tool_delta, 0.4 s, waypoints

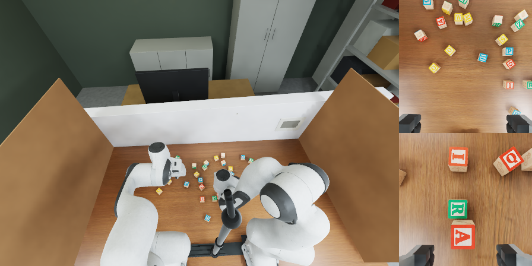R 101 1064 359, 1 100 2, -7 -2 100, 56. L -196 852 374, 0 100 -4, 100 0 3, 78. Camera 1166, -2 78 63, 100 3 0

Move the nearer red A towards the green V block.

R504497552504502501502
